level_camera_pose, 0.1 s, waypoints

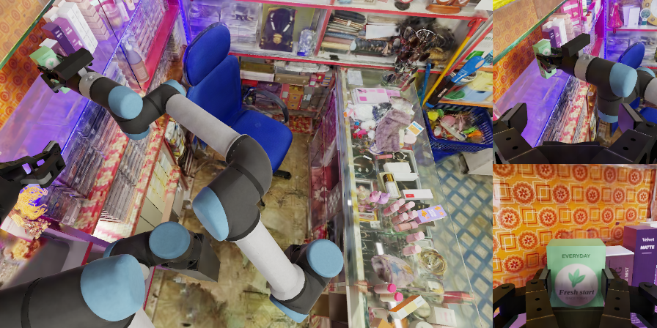R -541 521 584, -86 1 50, 50 0 86, 42. L -369 378 221, -19 43 88, 98 11 16, 85. Camera 1122, 2 89 46, 100 -2 0
R365630396414501550550500586042 L408595305481543588598511516085

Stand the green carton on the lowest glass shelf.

R360631399414501550550500586026 L408594305481543588598511516085
